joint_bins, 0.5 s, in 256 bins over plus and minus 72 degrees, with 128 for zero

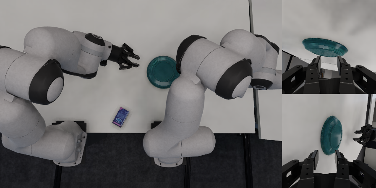R joints 4 36 -58 -135 58 85 46, 291 -422 99, 16 83 -54, 9 53 84, 32. L joints -12 24 -13 -138 -88 129 -79, 368 -87 75, -16 -83 -54, 98 -7 -17, 32. Camera 77 -117 1206, 11 0 -99, 0 -100 0

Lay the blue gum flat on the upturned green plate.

128 128 128 128 128 128 128 97 129 128 127 128 128 128 201 97
